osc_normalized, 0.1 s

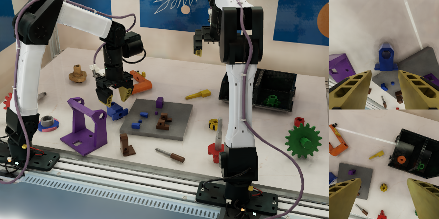R 432 -164 203, 37 10 -92, 26 -97 0, 93. L 284 128 64, -1 1 -100, 84 -54 -1, 51. Camera -816 -344 756, 82 23 -52, 27 -96 0

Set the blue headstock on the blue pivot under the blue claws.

[0.000, 0.000, 0.000, 0.000, 0.000, 0.000, -1.00, 0.003, 0.002, -0.020, 0.000, 0.000, 0.000, -0.08]
